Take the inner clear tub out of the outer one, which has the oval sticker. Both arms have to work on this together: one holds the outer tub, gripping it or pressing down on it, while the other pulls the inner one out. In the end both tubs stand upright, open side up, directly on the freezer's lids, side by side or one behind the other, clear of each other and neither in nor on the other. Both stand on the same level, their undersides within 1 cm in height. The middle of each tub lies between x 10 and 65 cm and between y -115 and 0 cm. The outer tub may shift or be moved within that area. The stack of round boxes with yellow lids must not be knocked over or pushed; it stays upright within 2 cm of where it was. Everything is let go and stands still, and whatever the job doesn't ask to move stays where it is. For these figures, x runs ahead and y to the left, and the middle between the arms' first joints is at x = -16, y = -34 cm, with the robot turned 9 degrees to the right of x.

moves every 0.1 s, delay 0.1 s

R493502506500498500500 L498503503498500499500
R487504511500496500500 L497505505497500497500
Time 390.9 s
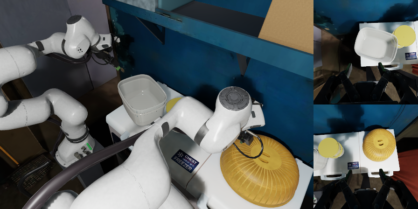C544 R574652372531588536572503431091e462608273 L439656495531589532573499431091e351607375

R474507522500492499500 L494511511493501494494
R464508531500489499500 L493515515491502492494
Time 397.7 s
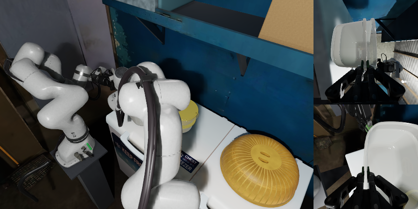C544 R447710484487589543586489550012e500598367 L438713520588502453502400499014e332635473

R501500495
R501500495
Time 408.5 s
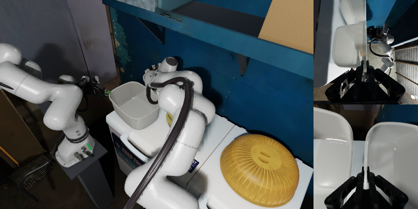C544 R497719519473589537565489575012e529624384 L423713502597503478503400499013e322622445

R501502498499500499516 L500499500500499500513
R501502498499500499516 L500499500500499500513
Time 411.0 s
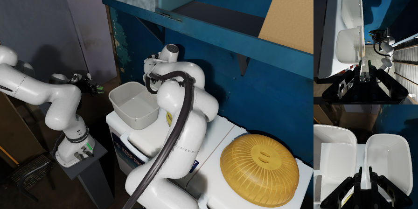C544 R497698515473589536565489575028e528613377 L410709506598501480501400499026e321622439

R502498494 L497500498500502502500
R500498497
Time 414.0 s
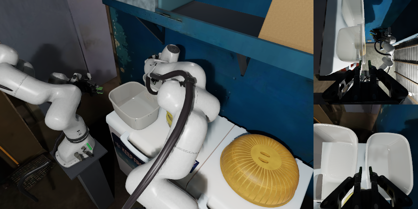C544 R498698514473589536565489575028e528612376 L409709505598503478502400499026e321621440

hold
hold
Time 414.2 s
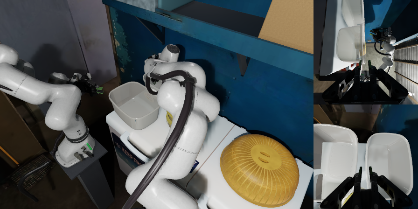C544 R498698514473589536565489575028e528612376 L409709505598503478502400499026e321621440

hold
hold
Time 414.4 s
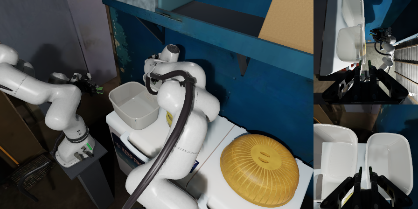C544 R498698514473589536565489575028e528612376 L409709505598503479503400499026e321621440

hold
hold
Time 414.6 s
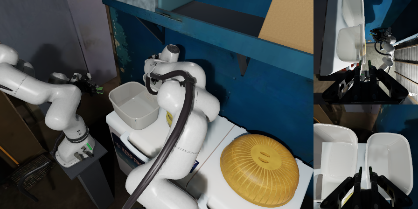C544 R498698514473589536565489575028e528612376 L409709505598503479503400499026e321621440

done
